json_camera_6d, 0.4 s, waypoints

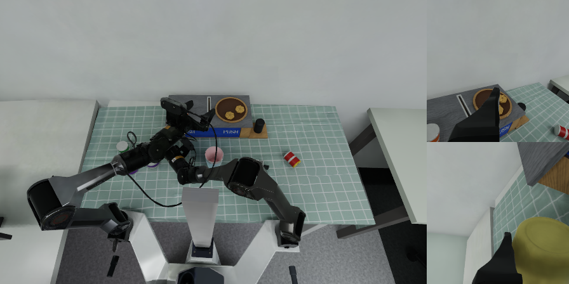R -210 5 941, -56 -50 66, 43 51 75, 61. L -40 -111 740, 60 -61 52, 79 37 -49, 87. Camera 914, 2 -52 -85
{"right": {"position": [-0.210, 0.005, 0.941], "rotation": [0.710, -0.701, 0.069, 0.428, 0.507, 0.748], "gripper": 0.061}, "left": {"position": [-0.040, -0.111, 0.740], "rotation": [-0.105, -0.705, -0.701, 0.790, 0.369, -0.490], "gripper": 0.087}}

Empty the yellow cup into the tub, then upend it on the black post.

{"right": {"position": [-0.223, 0.011, 0.932], "rotation": [0.641, -0.764, -0.079, 0.574, 0.408, 0.710], "gripper": 0.020}, "left": {"position": [-0.040, -0.111, 0.741], "rotation": [-0.105, -0.705, -0.701, 0.790, 0.369, -0.489], "gripper": 0.087}}
